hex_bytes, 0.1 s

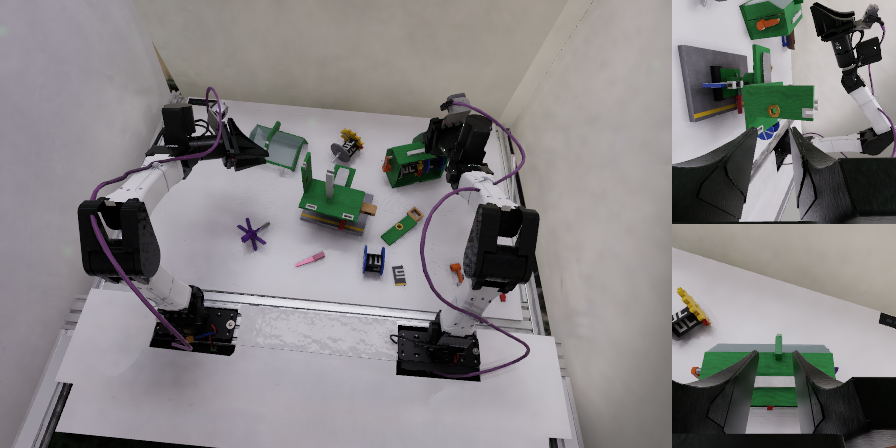R 276 733 673, -26 26 93, 96 0 27, 34. L -172 695 558, 88 28 39, 35 -93 -12, 33. Camera 922, 2 88 47, 100 -2 0

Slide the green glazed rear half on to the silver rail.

7E68118218008008009E98008008008008008009C6
